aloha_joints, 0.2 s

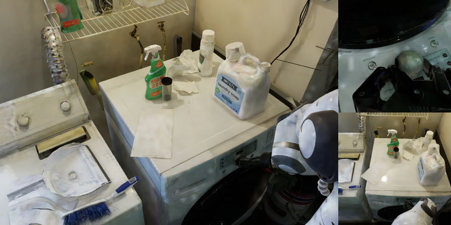R joints 8 -1 -35 -155 101 142 -119, 436 -126 15, 65 32 -69, -10 94 34, 52. Camera -90 392 925, 68 -25 -69, -35 -94 0
[0.135, -0.023, -0.613, -2.713, 1.765, 2.487, -2.071, 0.59]

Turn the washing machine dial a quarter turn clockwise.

[0.117, -0.004, -0.628, -2.705, 1.718, 2.426, -2.005, 0.14]
